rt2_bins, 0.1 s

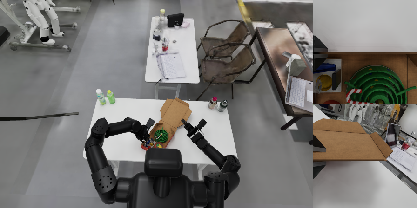R 594 -194 59, 82 40 -41, -10 -60 -79, 15. L 429 112 46, 15 -8 -99, -51 -86 -1, 3. Camera -103 28 1376, 55 1 -84, 3 -100 1

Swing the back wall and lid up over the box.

0 124 130 133 119 121 132 232 128 128 128 128 128 128 255
